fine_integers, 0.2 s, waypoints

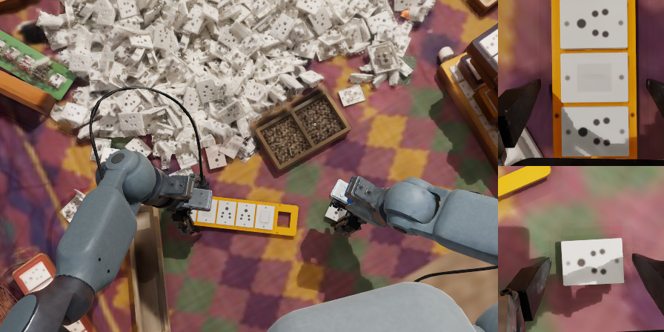R 308 -181 22, 22 27 -94, 77 -64 0, 74. L 376 110 15, -15 -39 -91, -93 36 0, 88. Camera 111 73 1441, 23 -6 -97, -24 -97 0
30837,-18060,2199,-26733,-12534,-4795,7360,37631,10952,1542,15679,-22720,3454,8845

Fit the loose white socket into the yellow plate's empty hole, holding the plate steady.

30826,-18045,2189,-26735,-12521,-4789,6938,37666,10938,1542,15680,-22726,3472,8524
